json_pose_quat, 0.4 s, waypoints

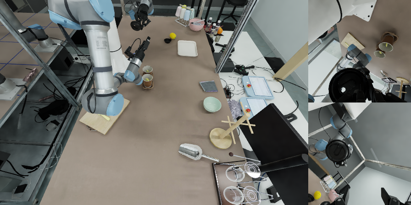R 310 -151 391, 34 85 40, 48 -52 70, 75. L 250 -5 403, -9 -87 -49, 87 16 -46, 17. Camera 413 -1070 914, -3 57 -82, 100 6 1
{"right": {"position": [0.310, -0.151, 0.391], "rotation": [0.133, -0.280, -0.470, -0.826], "gripper": 0.075}, "left": {"position": [0.250, -0.005, 0.403], "rotation": [0.224, 0.460, 0.729, -0.455], "gripper": 0.017}}

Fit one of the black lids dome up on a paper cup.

{"right": {"position": [0.210, -0.069, 0.392], "rotation": [0.179, -0.180, -0.502, -0.827], "gripper": 0.074}, "left": {"gripper": 0.000}}
